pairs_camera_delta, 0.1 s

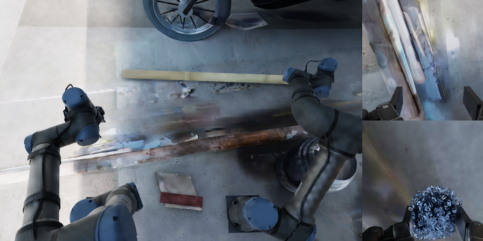R 784 -138 1360, 24 43 87, 33 -88 34, 50. L -368 40 1050, -3 39 92, 11 -91 39, 71. Camera 1254, 3 -39 -92

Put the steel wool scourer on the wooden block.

R: position x=-9 y=-1 z=-6 rotation rx=+0.1 ry=+0.2 rz=-0.1 grip=-39 | L: position x=+0 y=+0 z=+0 rotation rx=+0.1 ry=+0.0 rz=+0.0 grip=+1
